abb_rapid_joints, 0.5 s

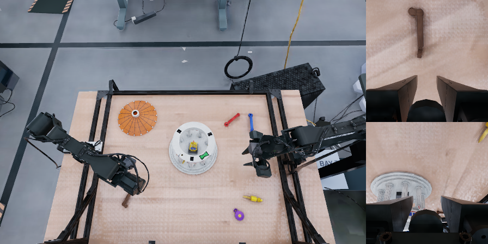R joints 10 46 35 -42 2 10, -35 -233 150, -8 60 -80, -100 -3 7, 43. L joints -30 82 52 -59 -2 -92, -113 260 93, 3 -2 -100, 45 89 0, 28. Camera -265 1 1040, 41 3 -91, 1 -100 -2
T_ROB_R: MoveAbsJ [9.9,45.6,35.0,-42.3,1.8,9.6], vmax, fine, tool0;
T_ROB_R: g_MoveTo 43.4;
T_ROB_L: MoveAbsJ [-30.0,82.5,52.3,-59.3,-1.6,-92.4], vmax, fine, tool0;
T_ROB_L: g_MoveTo 28.4;

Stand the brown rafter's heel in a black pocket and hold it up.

T_ROB_R: MoveAbsJ [8.6,44.4,34.7,-42.4,0.1,7.7], vmax, fine, tool0;
T_ROB_R: g_MoveTo 44.2;
T_ROB_L: g_MoveTo 28.2;
